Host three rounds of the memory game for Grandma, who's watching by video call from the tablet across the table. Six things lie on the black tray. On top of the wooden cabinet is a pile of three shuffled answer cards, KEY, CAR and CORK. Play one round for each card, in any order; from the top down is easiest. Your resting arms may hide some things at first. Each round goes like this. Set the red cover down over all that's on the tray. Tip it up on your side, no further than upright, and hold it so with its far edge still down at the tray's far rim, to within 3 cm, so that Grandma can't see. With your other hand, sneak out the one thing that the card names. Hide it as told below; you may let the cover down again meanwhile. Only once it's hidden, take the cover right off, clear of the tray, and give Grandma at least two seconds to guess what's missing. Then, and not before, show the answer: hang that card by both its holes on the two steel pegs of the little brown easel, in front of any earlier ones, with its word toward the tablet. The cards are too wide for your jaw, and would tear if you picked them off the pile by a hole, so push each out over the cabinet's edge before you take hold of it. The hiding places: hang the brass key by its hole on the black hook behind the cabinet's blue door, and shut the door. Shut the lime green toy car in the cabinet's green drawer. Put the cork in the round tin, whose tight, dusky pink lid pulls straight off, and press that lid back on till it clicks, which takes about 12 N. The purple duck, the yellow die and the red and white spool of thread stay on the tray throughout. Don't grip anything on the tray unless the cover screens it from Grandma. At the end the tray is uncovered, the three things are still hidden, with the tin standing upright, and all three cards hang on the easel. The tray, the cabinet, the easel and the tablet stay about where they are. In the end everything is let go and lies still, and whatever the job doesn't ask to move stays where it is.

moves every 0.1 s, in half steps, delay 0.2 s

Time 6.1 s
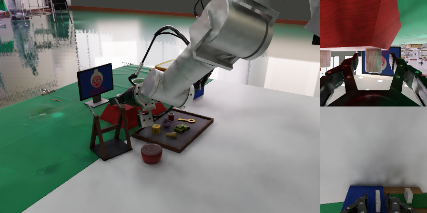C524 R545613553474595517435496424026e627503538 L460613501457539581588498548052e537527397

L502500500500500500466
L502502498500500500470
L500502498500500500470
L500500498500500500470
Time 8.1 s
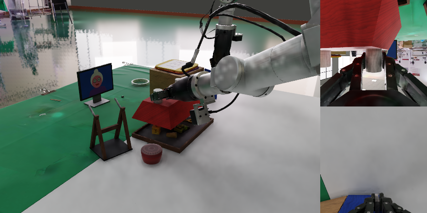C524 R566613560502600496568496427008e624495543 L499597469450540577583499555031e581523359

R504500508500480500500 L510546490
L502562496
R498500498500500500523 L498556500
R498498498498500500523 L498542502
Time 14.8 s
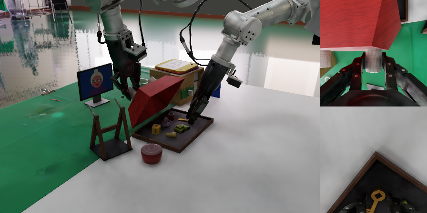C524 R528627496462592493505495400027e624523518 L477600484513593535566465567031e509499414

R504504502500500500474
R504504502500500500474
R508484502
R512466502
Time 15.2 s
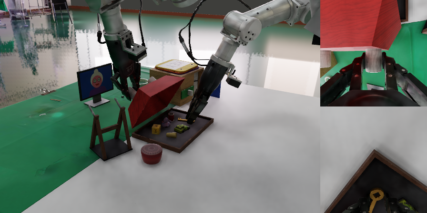C524 R528627496462592494505495400027e624522518 L477600484513593535566465567031e509499414

R508454498
R504452496
R500470498
R496486498
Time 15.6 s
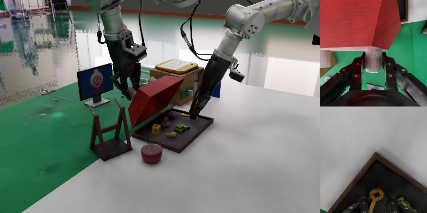C524 R531620497463593494505496400027e626521520 L477600484513593535566465567031e509499414

R496494498
R496496498
R496496498
R496496498
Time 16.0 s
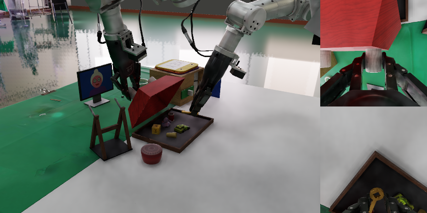C524 R531619497463593494505495400027e626520521 L477600484513593535566465567031e509499414

R496496498
R498498498
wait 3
R502498510508488496490
R505496522516478491490
R509494534525466487490
R514494541531456483490
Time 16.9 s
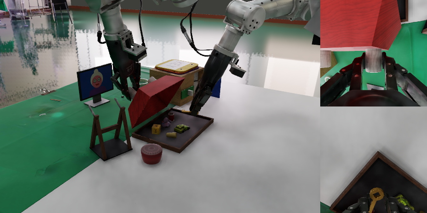C524 R531618499466594496512501401027e623519522 L477600484513593535566465567031e509499414

R518494547535450479490
R516494547535448479490
R516494547535450479490e464502493
R518494545535450479490e473510483
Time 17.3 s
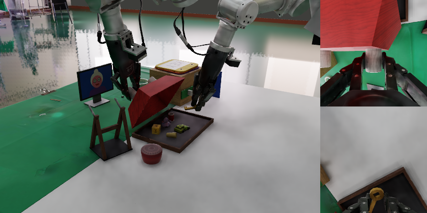C524 R534616507479597509547519414027e615517525 L477600484513593535566465567031e509499414

R519496539533452479490
R520496543533450477490
R518494547535450477490
R518494549535450479490e497512482
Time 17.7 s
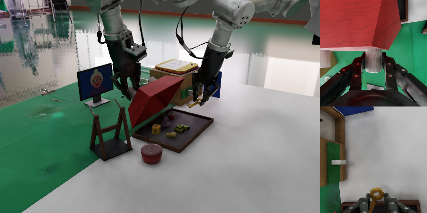C524 R538615515487595527578526444027e609517523 L477600484513593535566465567031e509499414

R520494545533448479490e511518480
R529500539531452477490
R522496547533450477490
R518494555535448479490
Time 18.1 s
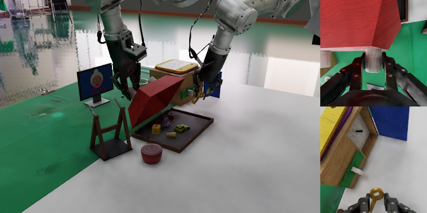C524 R541614525487588546596522484027e608518522 L477600484513593535566465567031e509499414

R517492569537448479490e540508501
R528496567535450477490e556510500
R530500567533452477490
R525498573533450477490
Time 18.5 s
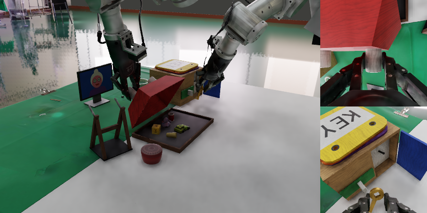C524 R543611537478576561596507526027e613517524 L477600484513593535566465567031e509499414

R521498577533450479490
R519500579535452479490e568486515
R516502563529460481490e552490508
R510502548523470485490
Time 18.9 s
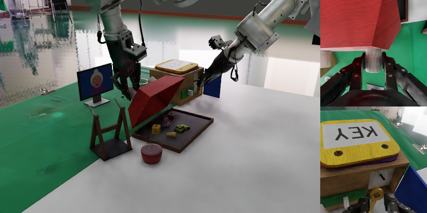C524 R545610552463564568579483559027e623516526 L477600484513593535566465567031e509499414

R505500528512484492490
R508502510504494496490
hold
hold
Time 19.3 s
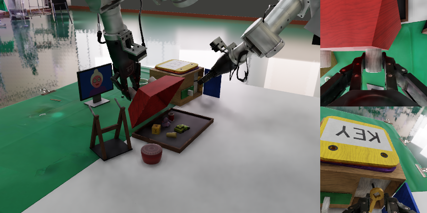C524 R546610557458560569570472566027e628514528 L477600484513593535566465567031e509499414

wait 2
R496504504
R492510504
R492508504
R492506504e517516479
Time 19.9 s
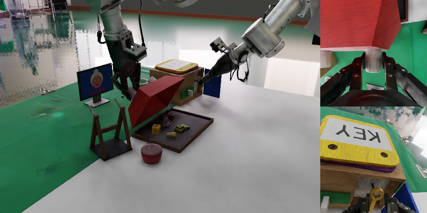C524 R546611558458560569569471567027e629515527 L477600484513593535566465567031e509499414

R492506506e519518477
R500512506
R494508508
R492506508
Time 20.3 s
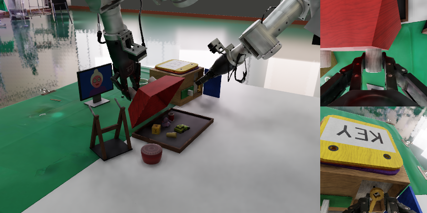C524 R544612559458559569569472567027e630517525 L477600484513593535566465567031e509499414

R490506508
R492508506
R492508506e498508490
R496508504e502508488
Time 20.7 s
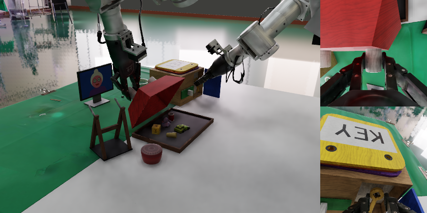C524 R542613561458559569569471567027e629517524 L477600484513593535566465567031e509499414

R502512500
R504514498
R502512498
R504512498
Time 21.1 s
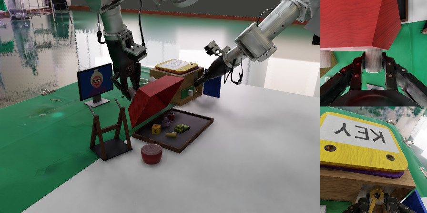C524 R541615561458559569569472567027e629518523 L477600484513593535566465567031e509499414

R504514498
R500500500500500500490
R500500500
hold
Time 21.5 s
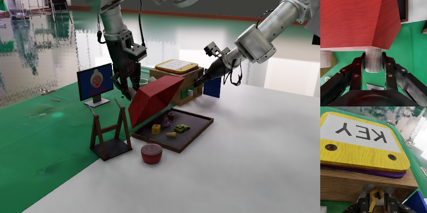C524 R541615562457559569569471567027e628519523 L477600484513593535566465567031e509499414

hold
hold
R500502500500500500514
R500502500500500500512
R517492485500500500510
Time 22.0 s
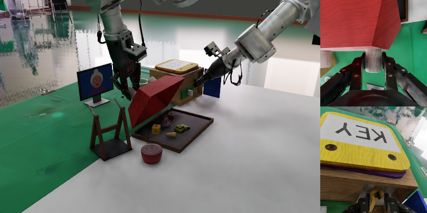C524 R541615562457559569569471567028e629519523 L477600484513593535566465567031e509499414

R529480467
R533468465496506504463
R531460477496512506463
R534438487492524510474
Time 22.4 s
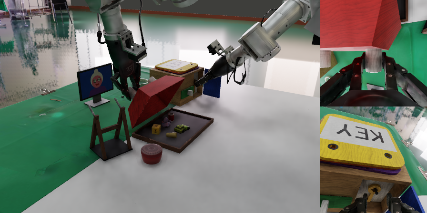C524 R545611558458559569570472566026e632518523 L477600484513593535566465567031e509499414

R544422494489532514494
R540428499489518516500
R540448501489502516500
R553476520492492510500
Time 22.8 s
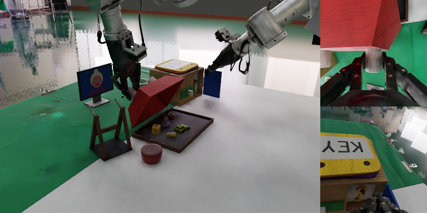C524 R552597557464560572582483555000e639513526 L477600484513593535566465567031e509499414

R557494528494484508500
R559508534496480506500
R555522530496478504500
R541538528496476506500
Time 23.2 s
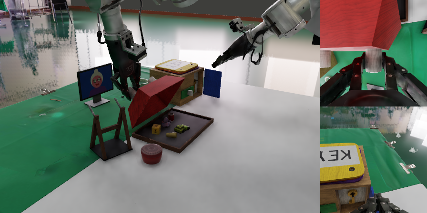C524 R561593561452560564577494564000e651500532 L477600484513593535566465567031e509499414

R529548523496476506500e534474491
R525536515498488500500e523494487
R522516513
hold
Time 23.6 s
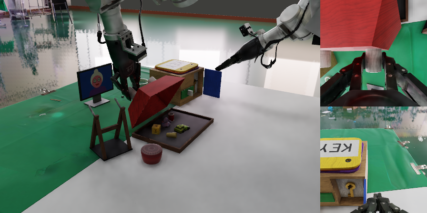C524 R566600565440559555567499574000e658491533 L477600484513593535566465567031e509499414

hold
hold
R485500477
R470498455498500502500
R452496440
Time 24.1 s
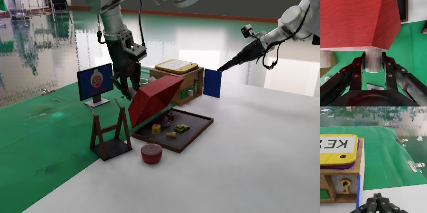C524 R566600565441559556567497574000e658493532 L477600484513593535566465567031e509499414

R450496446
R440496454500498502500
R433496465e479546479
R435496482e475540483
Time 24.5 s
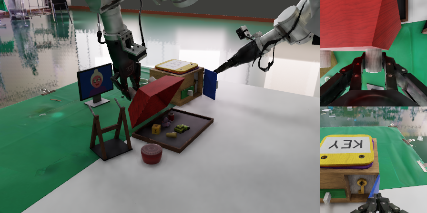C524 R557600555441559555567498574000e656499530 L477600484513593535566465567031e509499414

R440494494
R454496504
R464496507
R476500507
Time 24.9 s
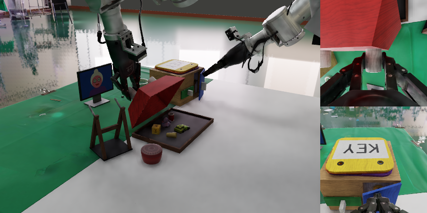C524 R546600552440559554567499575000e651505528 L477600484513593535566465567031e509499414

R480500505
R488500504e484500509
R494498502e488498510
R506486494
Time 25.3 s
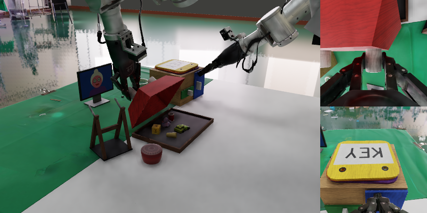C524 R543601553440559554567500574000e649506528 L477600484513593535566465567031e509499414

R516476489
R519474485
R519474483
R512484490
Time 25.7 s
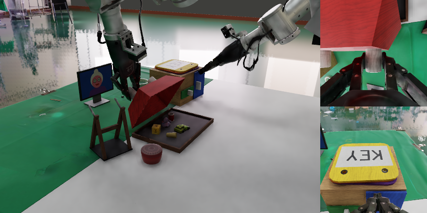C524 R545597552440558554567500574000e650505529 L477600484513593535566465567031e509499414

R506498494
hold
hold
hold
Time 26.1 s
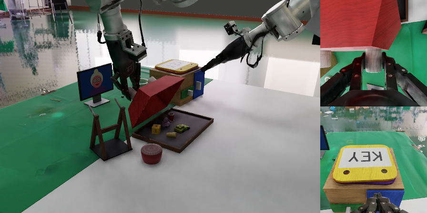C524 R546595550440559554567500574000e651504529 L477600484513593535566465567031e510501412

R496494500496510508500 L493498514508502510490
R490486504491522516500 L487496526515504519490
R478476503483534527500 L481496539523510531490
R472468507479544537500 L470492551527510537490
R468470511478548541500 L472494549529510539490
R466474513478548543500 L472500543530508541490
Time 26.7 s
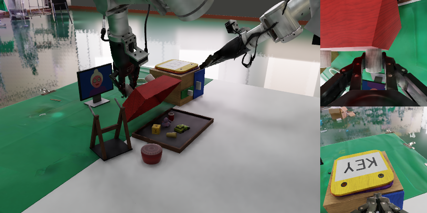C524 R542590552443554562580521556000e649510524 L471599492497587549575470559031e513508402

R465478519478548543500 L481518527530506541490
R465482523476550543500 L485530517530504541490
R469488521479542537500 L494536504525502535490
R471488521483536531500 L500538496519502529490
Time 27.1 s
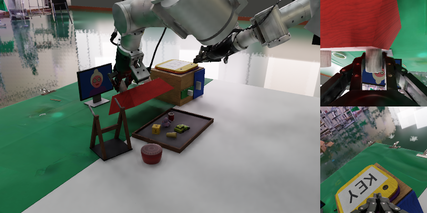C524 R536585555451548573582554519000e643521514 L463601500474569568585484549031e521517390

R477492521485532527500 L502534498519502523490
R475492517485532529500 L502532500519500521490
R479494517485532529500 L492530494513500527490e473482525
R479494515485530529500 L494528494509504528490
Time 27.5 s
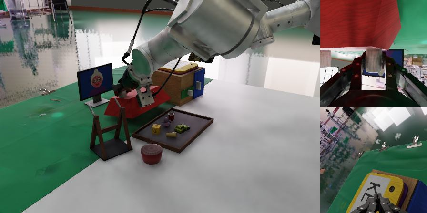C524 R531583559459548578569572493000e634528505 L462606502462551578587490548031e526520387

R479494519481536537500 L498530500507502516490
R477496521478542543500 L498534502506500508490
R477496521476542545500 L496518502
R477496519476542545500 L498506500
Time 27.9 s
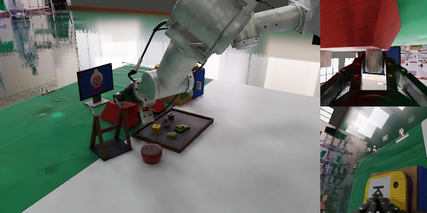C524 R527582563467549581542584466000e625531498 L460612501457540581588498548031e525520394

R479496519476544547500 L500502500500502500528e514510497
R479498517474544547500 L498502500500502500528e518512495
R483498517474544545500e440492496 L492504494500496498524
R481498517474544545500e440488506 L496500496500498500509
